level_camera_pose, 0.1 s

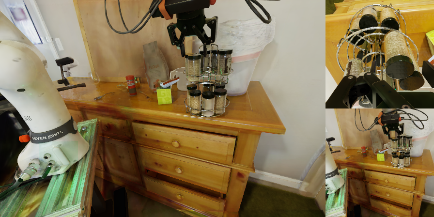R 98 60 486, 17 93 32, -87 -1 49, 70. Camera 300, -4 46 89, 100 10 0
R525515371517593532413499549070

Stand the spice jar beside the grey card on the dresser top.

R524519372518593533413500549071
